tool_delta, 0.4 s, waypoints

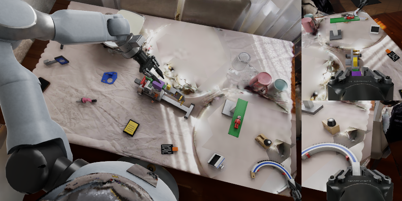R 659 988 -42, 4 73 68, 100 -1 -4, 20. L 48 805 398, 61 70 -37, -53 1 -85, 27. Camera 1011, 0 94 35, 100 0 0

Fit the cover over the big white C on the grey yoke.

R613413446491517469480 L500500500500500500501
